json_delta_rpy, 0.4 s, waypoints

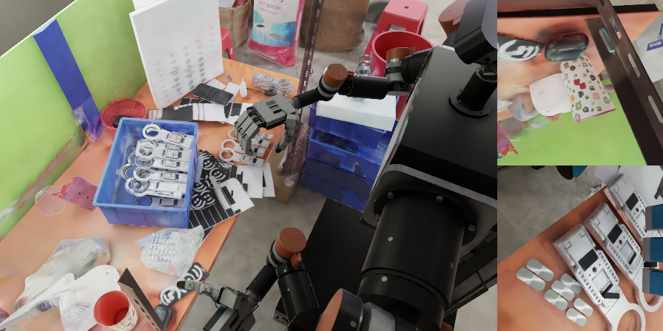R 453 -134 38, -3 15 -99, -92 -38 -3, 68, tips -101 -54 143, -119 -140 144, -90 -154 141, -63 -170 138. L 386 485 148, 94 2 -33, -13 95 -30, 144, tips -105 35 147, -157 204 127, -127 222 126, -95 234 127. Camera 128 617 1039, 28 -53 -80, -88 -47 0

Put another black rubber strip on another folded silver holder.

{"right": {"position": {"x": 0.6, "y": 0.3, "z": -4.7}, "rotation": {"roll": 0.1, "pitch": 0.1, "yaw": 0.0}, "grip": 0.49, "thumb": {"thumb_x": 0.6, "thumb_y": -0.1, "thumb_z": -0.1}, "index": {"index_x": 0.6, "index_y": 0.8, "index_z": -0.1}, "middle": {"middle_x": 0.1, "middle_y": 0.1, "middle_z": 0.0}, "ring": {"ring_x": 0.5, "ring_y": 0.9, "ring_z": -0.2}}, "left": {"thumb": {"thumb_x": 0.0, "thumb_y": 0.2, "thumb_z": 0.0}, "index": {"index_x": -0.3, "index_y": 0.4, "index_z": -0.3}}}
